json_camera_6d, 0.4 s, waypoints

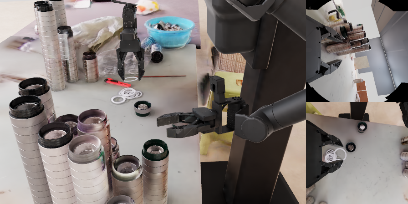R -89 -92 1212, 2 94 35, -100 1 4, 56. L 26 71 879, -94 15 -30, -33 -30 90, 76. Camera 695, 1 -85 -53
{"right": {"position": [-0.089, -0.092, 1.212], "rotation": [-0.032, 0.347, -0.937, -0.999, 0.006, 0.037], "gripper": 0.056}, "left": {"position": [0.026, 0.071, 0.879], "rotation": [-0.041, -0.944, -0.328, -0.330, -0.297, 0.896], "gripper": 0.076}}

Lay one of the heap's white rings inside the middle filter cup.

{"right": {"position": [-0.069, -0.056, 1.060], "rotation": [0.037, 0.018, -0.999, -0.999, -0.034, -0.038], "gripper": 0.049}, "left": {"position": [-0.035, 0.024, 0.979], "rotation": [-0.060, -0.998, 0.018, -0.138, 0.027, 0.990], "gripper": 0.076}}
